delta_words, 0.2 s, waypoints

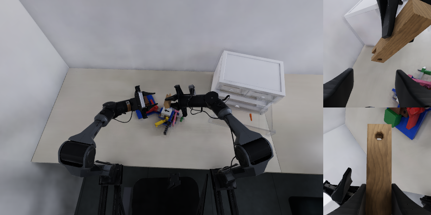R 29 730 409, -82 51 26, 28 75 -60, 26. L -47 734 427, 85 31 43, 24 51 -83, 48. Camera 992, -1 89 46, 100 1 0

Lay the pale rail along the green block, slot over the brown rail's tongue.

R left 9 down 13 near 2 tipnear 8 cw 1 tipleft 4 close 12 L right 6 down 9 near 44 tipnear 1 cw 8 open 1
